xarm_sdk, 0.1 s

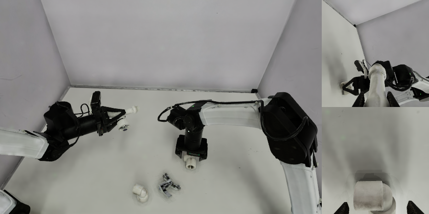R 274 -115 38, 5 -5 -100, -18 -98 5, 70. L 306 138 225, 49 -87 -2, -30 -19 94, 27. Camera -165 -2 682, 75 1 -66, 3 -100 2
right.set_servo_cartesian([273.9, -115.3, 38.4, 177.4, -3.3, -10.0])
right.set_gripper_position(629)
left.set_servo_cartesian([305.6, 138.2, 225.0, 91.2, -20.5, 29.0])
left.set_gripper_position(244)

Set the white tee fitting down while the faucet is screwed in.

right.set_servo_cartesian([271.0, -116.5, 20.2, 175.8, -2.1, -9.5])
right.set_gripper_position(643)
left.set_servo_cartesian([305.7, 138.3, 225.1, 91.2, -20.5, 28.9])
left.set_gripper_position(0)
